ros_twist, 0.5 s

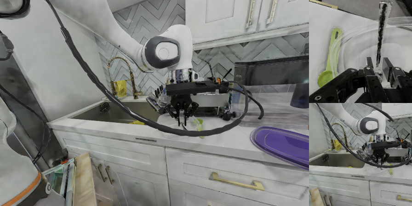R 531 -153 42, -3 -4 -100, -76 65 0, 22. Camera 239 -397 275, 53 78 -33, 80 -59 -12

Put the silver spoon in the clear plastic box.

twist: {linear: {x: 0.055, y: -0.028, z: 0.108}, angular: {x: 0.14, y: -0.14, z: -0.22}}
gripper: {position: 0.036}
